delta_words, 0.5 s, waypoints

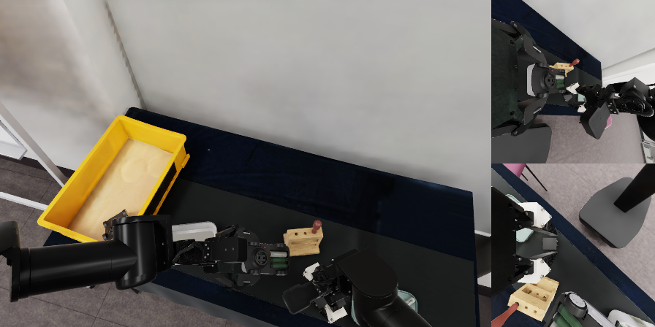R 202 1040 200, 0 100 1, -42 -1 91, 57. L 36 868 267, 71 68 15, 0 21 -98, 76. Camera 1058, 0 84 53, 100 0 0

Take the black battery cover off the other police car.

R left 1 up 32 tipaway 0 close 27 L close 40
